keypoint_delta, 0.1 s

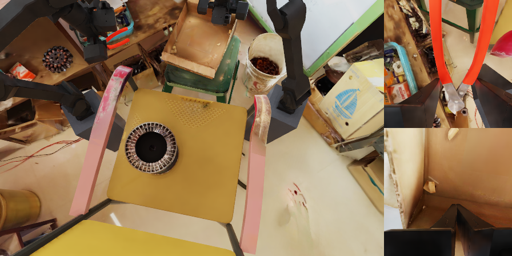R 129 775 652, 15 98 9, -96 12 26, 0. L -274 625 444, 15 97 18, 16 15 -98, 35. Camera 903, 0 97 25, 100 0 0

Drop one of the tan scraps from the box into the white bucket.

R498498498522496491481502505 L500500500494495534506506465
